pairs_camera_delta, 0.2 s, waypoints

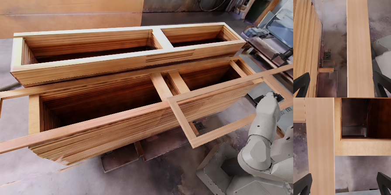R 1246 -331 1373, -40 58 71, -38 -81 45, 90. L 851 70 1036, 44 28 85, 37 81 -46, 89. Base. Camera 1775, 17 -55 -82

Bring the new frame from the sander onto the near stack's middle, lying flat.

R: grip=+1 | L: position x=+0 y=+0 z=+0 rotation rx=-0.1 ry=+0.1 rz=+0.0 grip=+1 | base forward=-7 left=-7 turn_left=+0.0
